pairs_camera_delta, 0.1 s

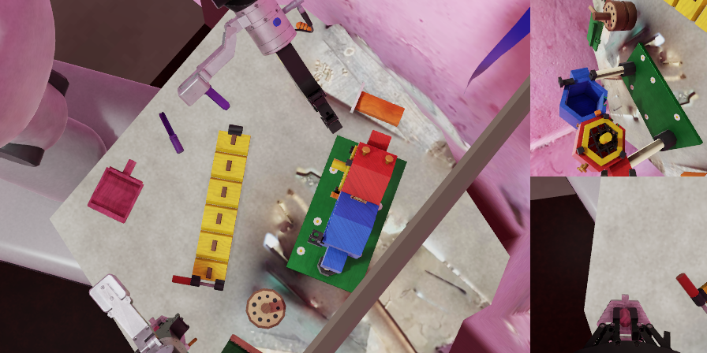R -169 244 1295, -22 -9 97, 75 -65 11, 12. L 95 -83 1198, 55 76 36, -16 -32 93, 26. Camera 1343, 0 -18 -98

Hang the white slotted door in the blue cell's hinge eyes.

R: rotation rx=+0.0 ry=+0.1 rz=+0.0 grip=-12 | L: position x=-16 y=-42 z=+33 rotation rx=-8.7 ry=-19.8 rz=-11.7 grip=+1
